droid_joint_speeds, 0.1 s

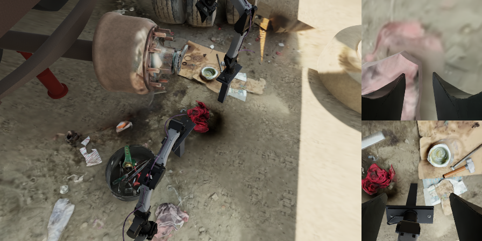R joints -11 85 110 -88 -5 -11, 269 -351 641, 46 0 -89, 2 -100 1, 87. L joints 102 190 135 -10 -29 -8, -191 820 26, -56 27 -79, 77 51 -37, 36. Camera -335 738 1387, 31 -41 -86, -80 -60 0

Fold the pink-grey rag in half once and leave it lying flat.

[0.00, 0.00, 0.00, 0.00, 0.00, 0.00, 0.00, 0.01, 0.02, 0.04, 0.01, 0.02, 0.01, 0.64]
